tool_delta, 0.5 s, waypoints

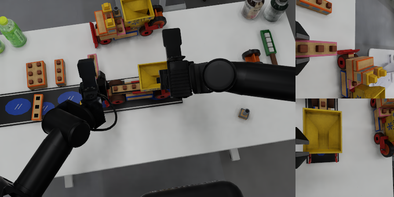R 68 909 355, -4 94 34, 99 0 12, 13. L -180 1008 405, -13 64 76, 99 0 17, 31. Camera 1113, 0 95 31, 100 0 0

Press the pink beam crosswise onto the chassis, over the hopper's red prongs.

R498554486500500500501 L487552451498500502469
